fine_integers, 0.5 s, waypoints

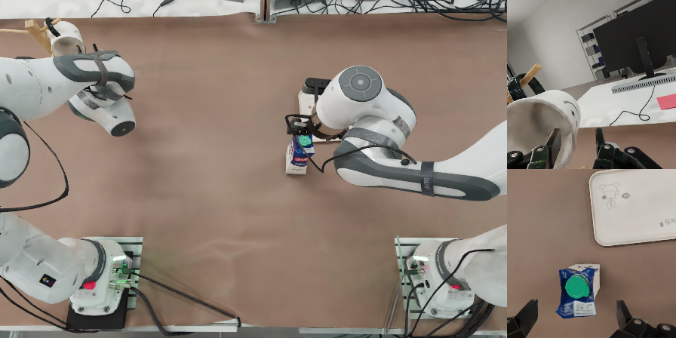R 328 -122 253, 17 8 -98, -6 -99 -9, 85. L 644 569 242, 86 50 -10, 44 -83 -33, 40. Camera -38 29 1052, 32 1 -95, 0 -100 -1
32770,-12153,25301,-30415,1016,-2490,8514,64367,56862,24164,-19799,-1793,-16333,3984

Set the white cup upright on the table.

32520,-10549,25130,-30548,907,-2744,8556,65676,58184,24122,-19749,-1604,-16141,4004
